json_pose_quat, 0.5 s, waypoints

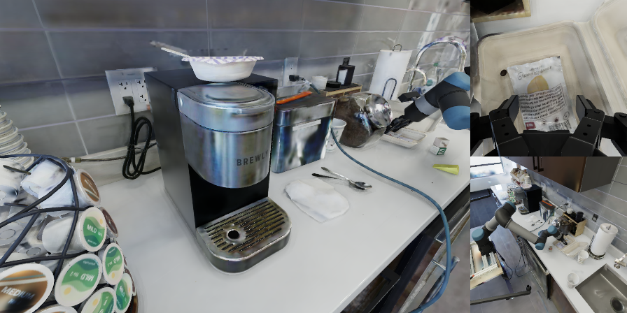R 737 -463 30, 56 -8 -83, -14 -99 0, 65. Camera 349 619 411, 72 -49 -48, -56 -83 0
{"arm": {"position": [0.737, -0.463, 0.030], "rotation": [0.020, 0.953, -0.069, 0.294], "gripper": 0.065}}

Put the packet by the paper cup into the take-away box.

{"arm": {"position": [0.738, -0.461, 0.029], "rotation": [0.019, 0.953, -0.068, 0.294], "gripper": 0.076}}
